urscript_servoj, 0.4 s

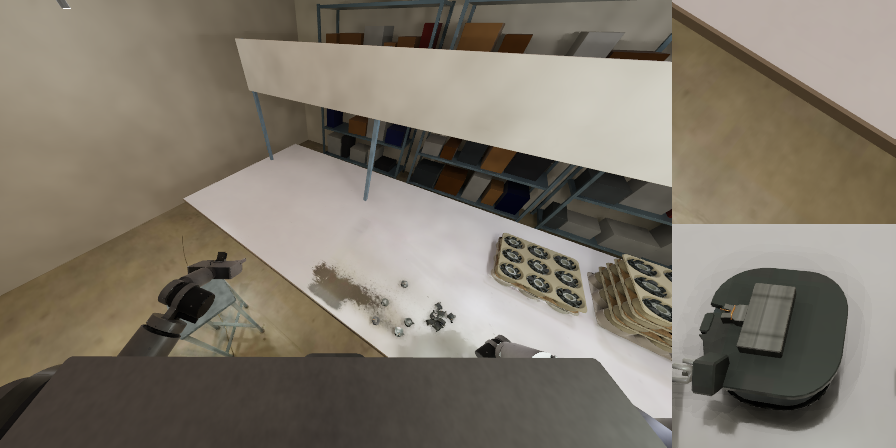R joints 109 -76 28 9 32 -71 -14, 34 -718 26, -64 -51 -57, -57 82 -9, 56. L joints -81 -89 110 -111 19 55 -23, 509 421 246, 76 -1 -66, -1 -100 1, 78. Torso joints 168. Base. Camera 80 -1 918, 69 0 -72, 0 -100 1
servoj([1.9037, -1.3295, 0.4881, 0.1486, 0.5640, -1.2365, -0.2466]) # right
rq_move(73) # right
servoj([-1.4065, -1.5458, 1.9231, -1.9382, 0.3335, 0.9675, -0.3997]) # left
rq_move(0) # left
set_torso([0.168])
set_base([0.000, 0.000, 0.0000])

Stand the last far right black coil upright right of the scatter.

servoj([1.8454, -1.1348, 0.5353, 0.7274, 0.5282, -1.5940, -0.1037]) # right
rq_move(0) # right
rq_move(4) # left
set_base([0.000, 0.000, 0.0005])
